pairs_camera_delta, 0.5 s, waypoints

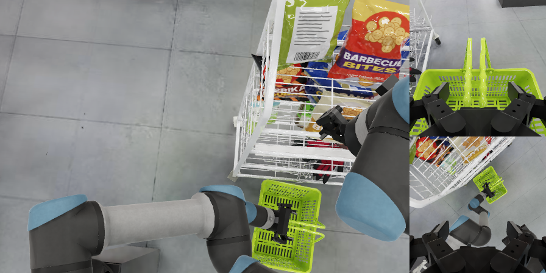R 247 29 737, -2 24 97, 69 71 -17, 85. L 330 335 1560, 72 30 62, -20 95 -22, 85. Camera 1911, 0 -22 -97

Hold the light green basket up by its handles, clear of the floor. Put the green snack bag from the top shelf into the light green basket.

R: position x=+3 y=-14 z=+3 rotation rx=+1.0 ry=+0.8 rz=+2.0 | L: position x=+2 y=+0 z=+0 rotation rx=+0.5 ry=+0.3 rz=-0.1
